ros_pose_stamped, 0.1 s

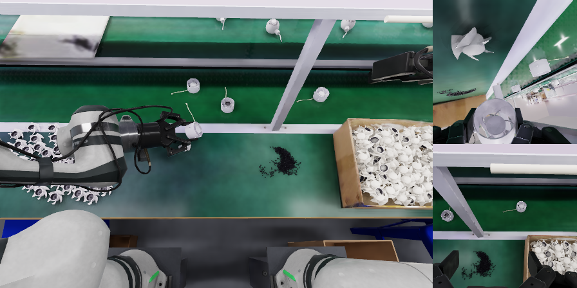R 353 -305 415, 52 -1 -86, -2 -100 -1, 89. L 416 89 92, 31 -86 -40, 94 22 25, 53. Camera 76 27 720, 43 -2 -90, -1 -100 2
right_pose: {position: {x: 0.3525, y: -0.3045, z: 0.4154}, orientation: {x: 0.963, y: -0.011, z: 0.268, w: 0.000}}
right_gripper: {position: 0.0892}
left_pose: {position: {x: 0.4160, y: 0.0894, z: 0.0916}, orientation: {x: 0.570, y: 0.611, z: -0.253, w: 0.487}}
left_gripper: {position: 0.0530}

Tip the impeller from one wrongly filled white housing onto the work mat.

right_pose: {position: {x: 0.3525, y: -0.3046, z: 0.4155}, orientation: {x: 0.963, y: -0.011, z: 0.268, w: 0.000}}
left_pose: {position: {x: 0.4136, y: 0.0907, z: 0.0960}, orientation: {x: 0.721, y: 0.430, z: -0.107, w: 0.533}}
left_gripper: {position: 0.0131}
